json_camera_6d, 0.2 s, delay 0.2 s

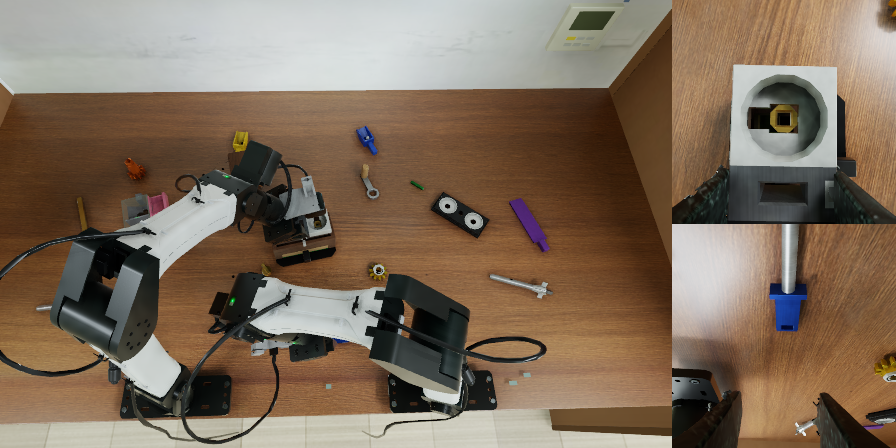R -13 199 763, 45 32 83, -13 -90 42, 38. L -74 -1 867, 50 23 84, 22 90 -38, 50. Camera 878, 2 -43 -90
{"right": {"position": [-0.013, 0.199, 0.763], "rotation": [-0.883, 0.299, 0.362, -0.132, -0.898, 0.419], "gripper": 0.038}, "left": {"position": [-0.074, -0.001, 0.867], "rotation": [0.840, -0.374, -0.394, 0.220, 0.898, -0.382], "gripper": 0.050}}

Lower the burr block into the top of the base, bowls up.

{"right": {"position": [-0.013, 0.200, 0.763], "rotation": [-0.883, 0.299, 0.362, -0.132, -0.898, 0.419], "gripper": 0.037}, "left": {"position": [-0.075, 0.005, 0.877], "rotation": [0.845, -0.382, -0.373, 0.221, 0.886, -0.408], "gripper": 0.009}}
